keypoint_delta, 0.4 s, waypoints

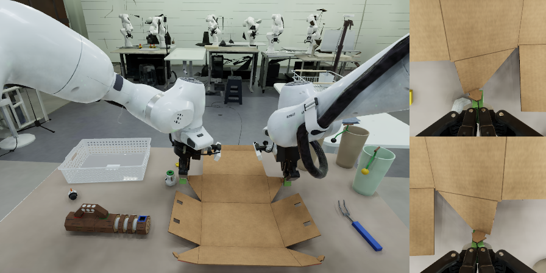R 286 500 611, 8 100 0, 2 0 100, 0. L -68 497 616, -9 100 1, -2 0 -100, 0. Camera 540, 1 47 88, 100 -1 0

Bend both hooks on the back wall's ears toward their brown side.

R491496500501499500501499500 L510497500500501505500501496
